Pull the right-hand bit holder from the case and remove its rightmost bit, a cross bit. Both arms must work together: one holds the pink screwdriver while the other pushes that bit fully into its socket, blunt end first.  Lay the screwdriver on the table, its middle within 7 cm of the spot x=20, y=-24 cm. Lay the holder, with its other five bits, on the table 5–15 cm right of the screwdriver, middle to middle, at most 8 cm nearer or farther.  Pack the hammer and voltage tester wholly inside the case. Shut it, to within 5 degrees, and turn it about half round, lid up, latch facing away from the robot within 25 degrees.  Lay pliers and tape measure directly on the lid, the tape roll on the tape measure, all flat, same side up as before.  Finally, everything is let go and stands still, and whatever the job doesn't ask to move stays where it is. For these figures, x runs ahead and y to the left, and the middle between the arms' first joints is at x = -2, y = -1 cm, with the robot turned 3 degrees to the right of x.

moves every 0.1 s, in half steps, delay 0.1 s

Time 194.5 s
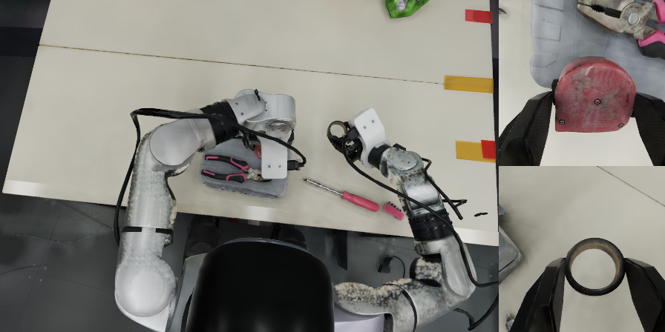C578 R542669307453562563581502558043e571634235 L504671296499600495400499498056e467614281

L515510494498510496490
L512504496498506496490
L506502499
L504500498
L504500498
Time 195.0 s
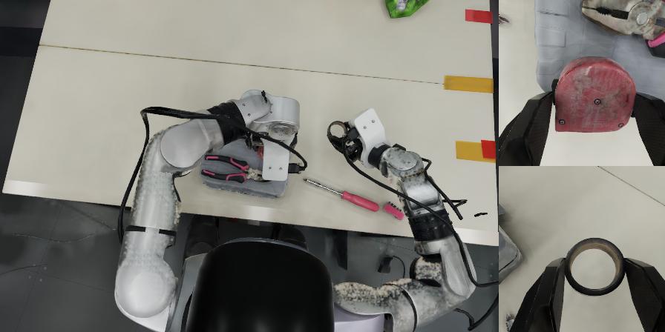C578 R542669307453562563581502558043e571634235 L506673296499600495400499504056e470614280

L504498498
L504498498
L504498498
L504498498
L504498499
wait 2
L504498498
L504500498
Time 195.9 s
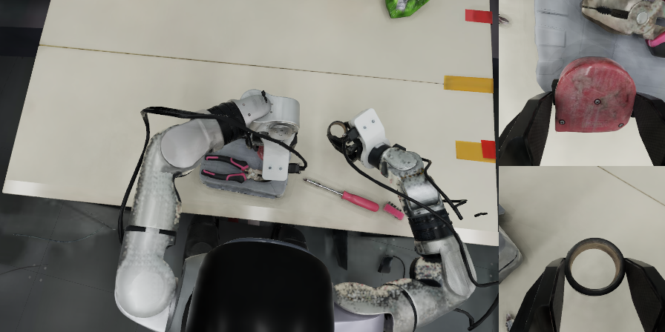C578 R542669307453562563581502558043e571634235 L506673296499600495400499504056e470614280

L504500498
L504500498
L504498498
L504498498
L504498498
L504498498
L504498498
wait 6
